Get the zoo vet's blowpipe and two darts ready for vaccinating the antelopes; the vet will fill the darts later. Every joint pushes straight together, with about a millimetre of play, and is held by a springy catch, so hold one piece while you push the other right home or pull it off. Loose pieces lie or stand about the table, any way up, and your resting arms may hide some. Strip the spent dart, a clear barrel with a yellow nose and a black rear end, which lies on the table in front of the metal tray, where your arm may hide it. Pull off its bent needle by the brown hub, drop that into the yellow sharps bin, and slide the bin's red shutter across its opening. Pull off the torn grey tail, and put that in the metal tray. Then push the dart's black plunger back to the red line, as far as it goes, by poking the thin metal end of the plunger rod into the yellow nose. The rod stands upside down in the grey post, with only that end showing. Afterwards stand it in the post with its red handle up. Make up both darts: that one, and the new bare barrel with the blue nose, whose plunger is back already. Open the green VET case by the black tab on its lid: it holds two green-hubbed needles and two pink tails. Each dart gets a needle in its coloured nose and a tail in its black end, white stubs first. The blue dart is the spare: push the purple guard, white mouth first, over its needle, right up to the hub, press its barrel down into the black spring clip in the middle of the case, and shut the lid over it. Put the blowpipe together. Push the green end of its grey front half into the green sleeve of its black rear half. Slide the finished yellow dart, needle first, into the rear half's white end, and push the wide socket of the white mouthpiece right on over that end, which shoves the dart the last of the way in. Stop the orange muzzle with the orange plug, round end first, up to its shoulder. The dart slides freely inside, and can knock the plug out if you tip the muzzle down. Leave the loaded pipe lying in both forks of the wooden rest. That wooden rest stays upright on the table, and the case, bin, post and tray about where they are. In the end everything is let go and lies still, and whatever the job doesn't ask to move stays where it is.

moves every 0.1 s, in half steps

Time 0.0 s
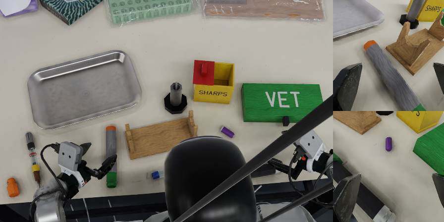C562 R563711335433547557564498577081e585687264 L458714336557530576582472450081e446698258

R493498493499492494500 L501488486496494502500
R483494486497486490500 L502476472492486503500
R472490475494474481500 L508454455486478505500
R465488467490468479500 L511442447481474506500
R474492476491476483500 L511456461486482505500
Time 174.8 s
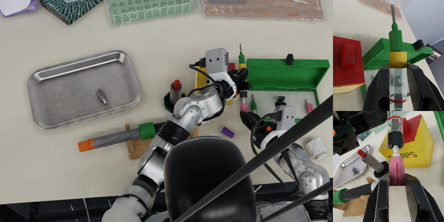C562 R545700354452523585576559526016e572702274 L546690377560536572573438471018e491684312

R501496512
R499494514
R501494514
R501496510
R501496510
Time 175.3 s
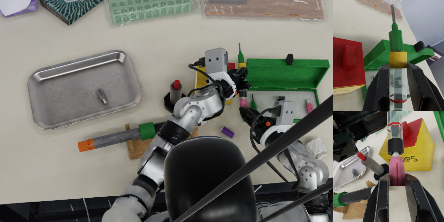C562 R544700356452523585576559527016e572702277 L546690378559536573573438472018e491684312

R503494514
R503494512
R501496508
R503496506
R503496506
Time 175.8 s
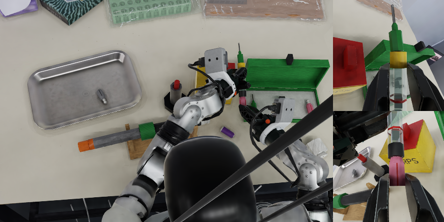C562 R544699357452524584576560527016e572701279 L546690378559536573573438472018e490684312

R503496506 L502500496
R504498502 L502500496
R504500496 L504500496
R504502496 L504502496
R504500498 L502502498
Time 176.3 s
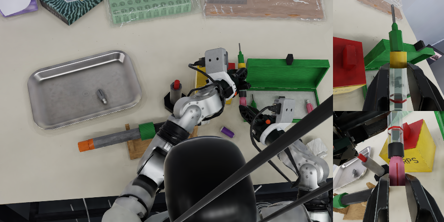C562 R544699357451524584576560527016e573701278 L546690378559536572573438471018e491684312

hold
hold
R502500500502500500514
R502500500502500500514
R502500500502500500511
L489502507500494502490
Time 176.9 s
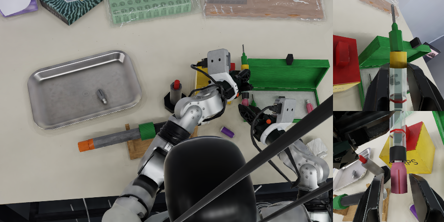C562 R545699357452523585576559527028e573701278 L548690376561536570572437470018e491684312

L489502509500494502490
L489502507
L494500505
R505498488 L496500504
R510494479498500500500 L498500504
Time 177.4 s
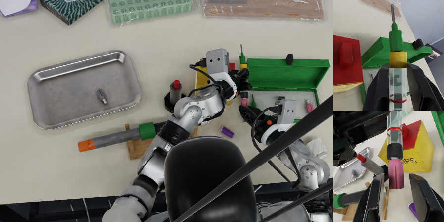C562 R545699356452524585576559526028e573701277 L547690377560536571572437471018e490684312

R517488463
R520480452
R507474466502492500500 L482496498506502499490
R489466485504486500500 L466494495512504497490
R467468515504484498506 L461492491516506495490
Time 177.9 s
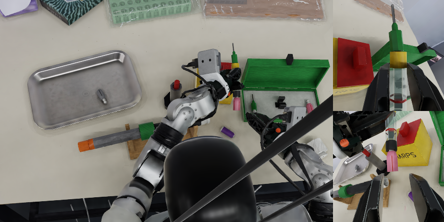C562 R548696350450524583576559528028e576699272 L542690378559535573573437471018e488686312

R459478531502488500506 L475490486516508495490
R457486536500490500500 L481490486514508495490
R472498520496494500500 L491492491508506497490
R479502516498494498500 L493496491506506499490
R480502518 L495500492504506498490
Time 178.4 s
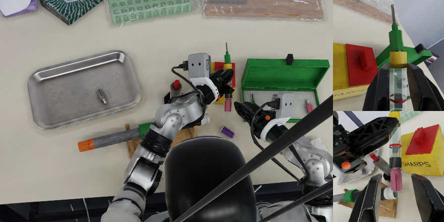C562 R540693356445523580574558534033e575699282 L537689377562526574570438463018e482690310

R480500522500494498500 L491500493504504498490
R484502519 L495500494
R486502517 L497500494502504498490
R489500515 L497502494
R489498515500498500500 L497502494502504498490
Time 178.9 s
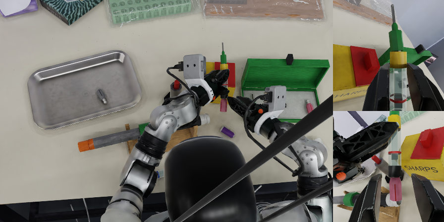C562 R537693360443523579573558536033e574699287 L534688377563524574569439461018e480692309

R489498515 L496502496
R489498513 L499502494
R493498507 L500504496
R496498504 L503504494
R498496504 L502504496
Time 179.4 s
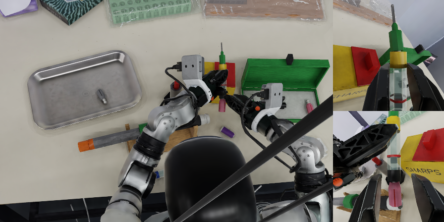C562 R536693361442524578573558536033e573699288 L534688376563523574569439460018e480692309

R498496502 L502502496
R498496502 L502504496
R498494502 L504502496
R498496502 L502500496
hold
hold
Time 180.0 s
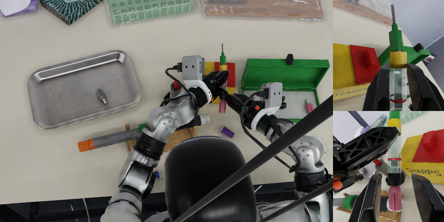C562 R536693362443523578573558536033e573699289 L534688376564523573568439460018e479692309

hold
hold
R495500506
R491502513
R488506517
R488508517
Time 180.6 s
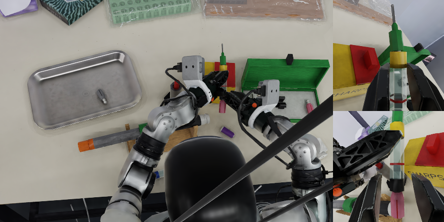C562 R534693364442523578573558537033e572699291 L534688376564523573568439460018e479692309

R493506511
R493506511
R493506511
R493504509
R495504510
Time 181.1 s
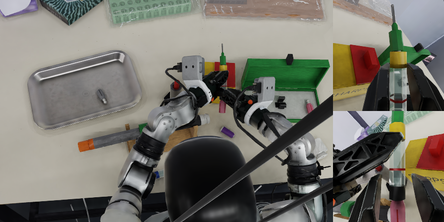C562 R532694366442523578573558537033e571699293 L534688376564523573568439460018e479692309

R495504510
R493504509
R493504507
R495502506500500500466
R498502504500500500466
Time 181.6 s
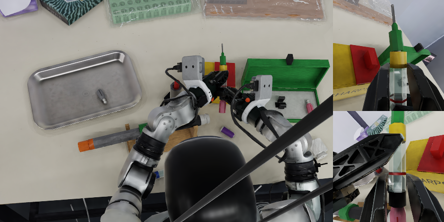C562 R531694368442523578573558537019e570699294 L534688376564523573568439460018e479692309

R500502502500498500480
R500500500500500500483
R502500500500500500483
R502500500500500500483
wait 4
L502500500502500498514
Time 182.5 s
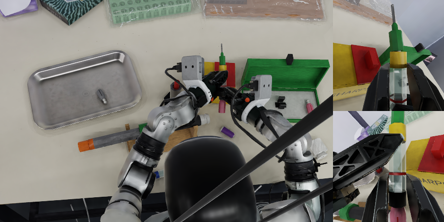C562 R531694368442523578573558537018e570699294 L534689376564523573568439460018e479692309

L502500500502500498514
L500500500502500500512
hold
hold
L498504502
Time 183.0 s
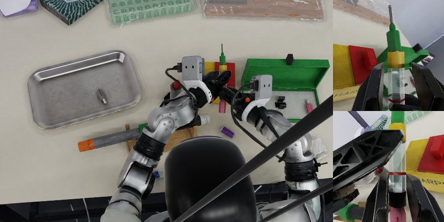C562 R531694368442523578573558537018e570699294 L534688376565522573567438459031e479693308

hold
L491500493
L481496482498498502500
L471488465
L468480455
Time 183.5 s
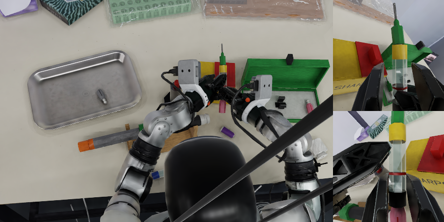C562 R531694368442523578573558537018e571698294 L530688372563524574569440461031e477694307

R502502500505494494490 L473484464500506500500
R506506499507490489490 L482488474502512504500
R514516499512482479490 L482498478503518510506
R516520497514476473490 L478502476505520514506
R522524500517474469490 L478500472507524517507
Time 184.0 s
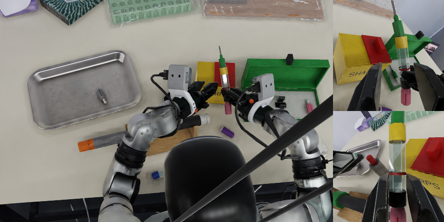C562 R534696367436526572574545550018e575695294 L524688367567528569570447453037e470695306

R522524500517474469490 L478502472507526517500
R526522500519474471490 L476504474505526516506
R528522500519474469490 L476506474505526514500
R530520503521474470490 L476506476505526514505
R532520505521474470490 L474510478507524517500
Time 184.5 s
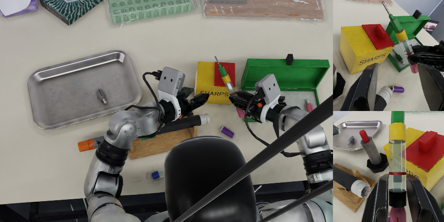C562 R539702366428532562569521569018e581689295 L519690362574534557567458439045e461692306

R534520505521474470490 L474514480506524519500
R534520505521474470490 L471516483506522519500
R534520503521474468490 L471516485507522517500
R534518503521476468490 L471518485507522517500
R534518503521476468490 L471518487507522517500
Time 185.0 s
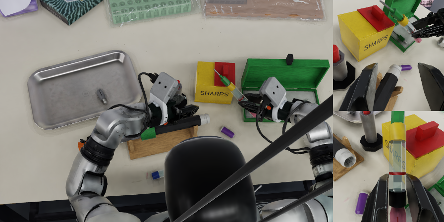C562 R545707366425540552557499582018e582685297 L514695357578542546561469427046e454687305

R534518505521474470490 L473516490507522517500
R532518505521474470490 L475516492507522517500
R532518503521474468490 L474520494507520517500
R528518500521474468490 L474522496509520517500
R526516502521474468490 L476520498509520517500
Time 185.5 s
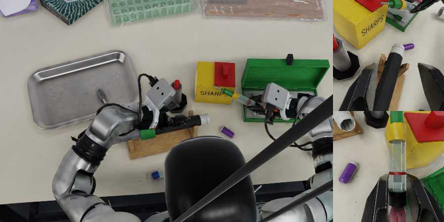C562 R551712366426552542533474591018e581683301 L509701353579553533548481414046e448682304

R524514502521476468490 L478520502509520517500
R520516500519474469490 L480520502509518517500
R512514497519474469490 L482522502508518519500
R510512499519474469490 L484522503508518519500
R504508498514482479490 L487510507507512511500
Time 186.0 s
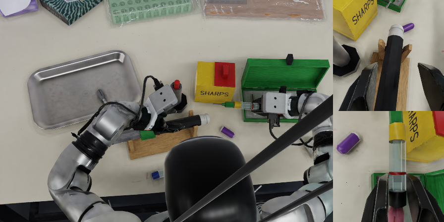C562 R554715365431563535507457590018e579681304 L507706352575562522535491407046e448679305

R504504502512486483490 L489510509505510508500
R500502502512486483490 L491508509507508509500
R500502504514484483490 L491508511507510511500
R498500502514484483490 L495508508507510511500
R496500502514486483490 L497508510507510511500
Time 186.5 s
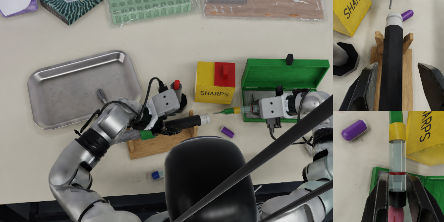C562 R554717364436569532490451587018e579680306 L506710351572568517526497403046e448678306

R492500501514484481490 L499508510505510508500
R494498503511488487490 L499504510505506506500
R500498504507494493490 L497498512
R499492506 L495492512
R501490508 L497488512
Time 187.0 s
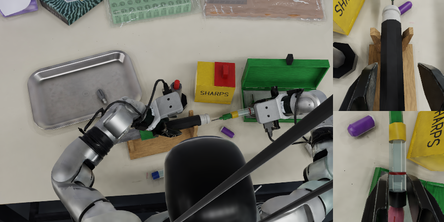C562 R553718364439573530480449583018e579680306 L506713351569571514521499402046e450678307

R501490508 L497488512
R501492506 L495488512
R499492506 L497488510
R500494504 L497490508
L498494504
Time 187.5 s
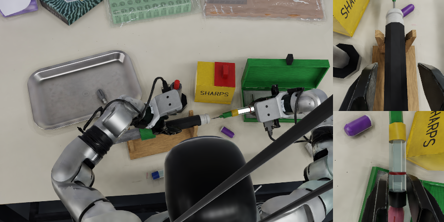C562 R553717364439573532480448583018e579679306 L506711352570570516522500402046e450677307

hold
hold
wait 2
R498494500 L508508503
R496492498 L514514503
R492488495500500502490 L520520506
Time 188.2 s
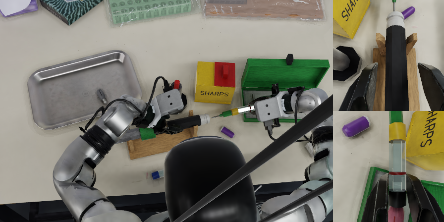C562 R553716365439572532481447583018e579679306 L507711353570569516522500402046e450678308

R493490493 L520524506
R485492493 L520524504
R479498492 L516524503
R474502494 L514522503
R474504494 L512522503
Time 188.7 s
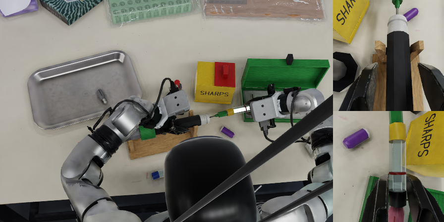C562 R550715363438572532481447583018e581679304 L511715354570569516522501402046e454680309

R474506494 L512520501
R475510492 L510518499
R475510492 L506514497
R477510492 L502512496
R481508492 L502510496
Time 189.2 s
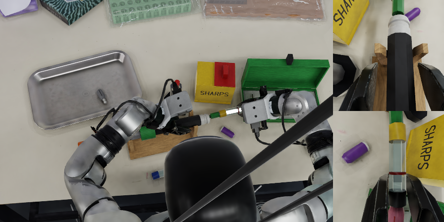C562 R544715362438571533482447583018e581680303 L512716355570569517523501403046e455680310

R482510494 L502508496
R484512495 L502508496
R482512494 L502508496
R486510495 L500506498
R488510495 L500504498
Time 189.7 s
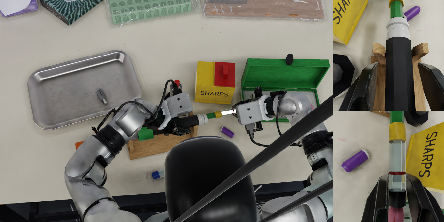C562 R542716362438571533482447583018e581681303 L513717354570570516522500403046e455681310

R492510495
R492508495 L500502498500502500460
R494506495 L500500500500502500460
R496506496 L500500500500502500468
R496506496 L500500500498500500474
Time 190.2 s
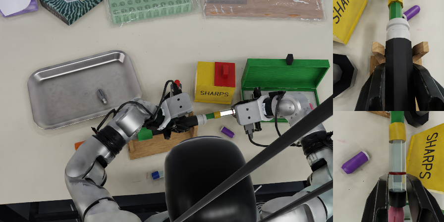C562 R541716362438572533482447583018e581681303 L513718354570570516522500402027e455681310

R496506496 L500500500500500500474
R496504496 L500498500500500500474
R496502498
hold
hold
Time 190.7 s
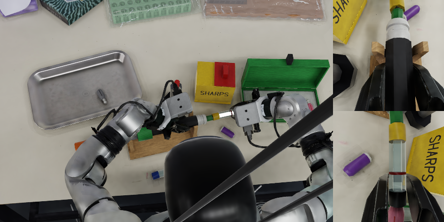C562 R540717361438572532481447583018e580682302 L513718354570570516522500402027e455681310

hold
R512500503
R522502506
R516498505
R506492505
R492490501
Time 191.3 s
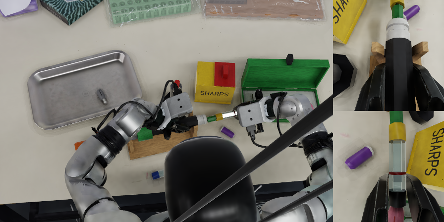C562 R543718362439572531481448583018e580682303 L513718354570570516522500402027e455681310

R488492499
R484494499
R482498496
R478504496497500512490
R476510494494500522490
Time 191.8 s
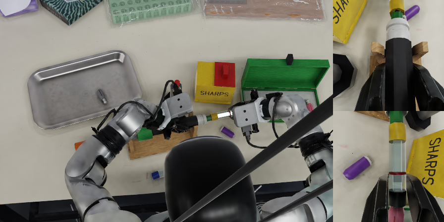C562 R539717361438571532482447583018e580682302 L513718354570570516522500402027e455681310

R478510496494500528490
R484504497496500526490
R488498499498500518490
R490496499499500510490
R492498499
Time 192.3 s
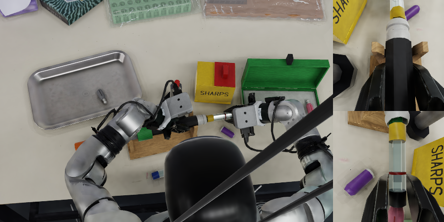C562 R536719360428563529488448584018e578685303 L513718354570570516522500402027e455681310

R492502499
R494504499
R494508499
R496506498501500494490
R498502496501500488490
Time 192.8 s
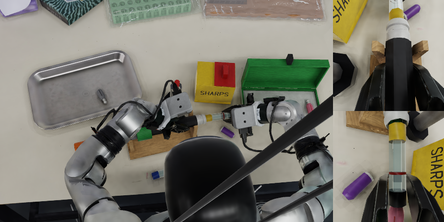C562 R535719361428563530489447584018e578685303 L512718354569570516522500402027e455681310

R496498496502500482490
R496496500502500482490
R492494497502500482490
R489492493504500482490
R487494493503498488490 L504500498
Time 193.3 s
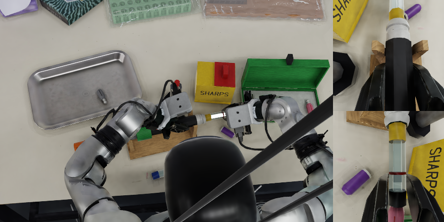C562 R535717361437571533483447583018e579684302 L512718355569570516522500403027e455681310

R485498493 L504500498
R487500493 L504500498
R487500493
R487500493
R487502493
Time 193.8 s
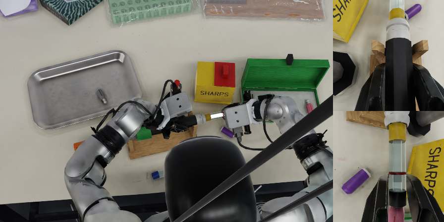C562 R535717361439572534483447583018e580683302 L512718355569570516523500403027e455681310

R487502493
R487502493
R489502493
R489502493
R489502493
R489500493
R489500493
R487502493
R487500493
R494500495
R500500498
R504500500
R514500505498502502490 L496502500
R517500508 L494502501
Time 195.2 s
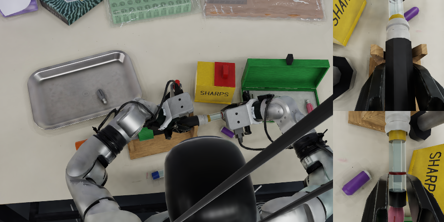C562 R534717360437571531480446582018e580683303 L513717354570570515521500402027e456681310

R519500510498502500490 L494502501
R519500508 L494502501
R516502505 L494502501
R510500505 L496502502
R510500505 L496502502
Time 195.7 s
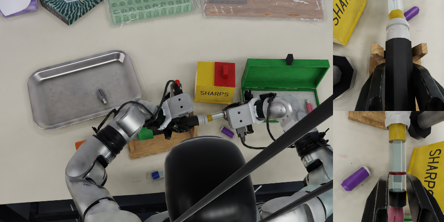C562 R536717361436571531479446582018e579683303 L513717354570570516521500402027e456681310

R510500505 L496502502
R510500505
R510500503
R508500503
R500496500
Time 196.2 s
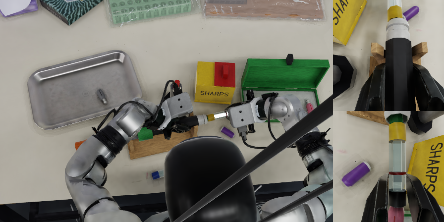C562 R537717361438572531481447583018e580683303 L513717354570570515521500402027e455681310

R498496500
hold
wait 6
R500502496497502510490
R503502492494502520490
R498504496494502526490
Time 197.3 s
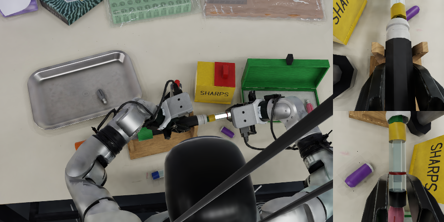C562 R538717360433568530484448584018e580683302 L513718354570570516521500402027e455681310

R490504499496502526490
R486504499496500518490
R488502497499500508490
R490502497
R490504497
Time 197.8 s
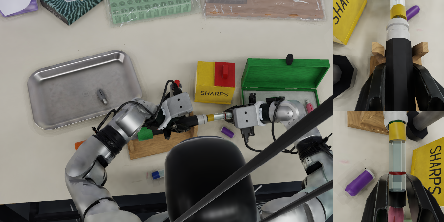C562 R536718360428563530490448585018e579685302 L513718354570570516521500402027e455681310

R492508499
R492510499
R492508497501500494490
R496506496501500486490
R494500499502498482490
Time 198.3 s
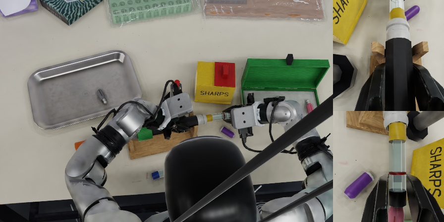C562 R535718360429563531490447584018e579685302 L513718354570570516522500402027e455681310

R492498503504498482490
R490494499504498482490
R492492497504500480490
R492494497503500486490
R490498497503500492490
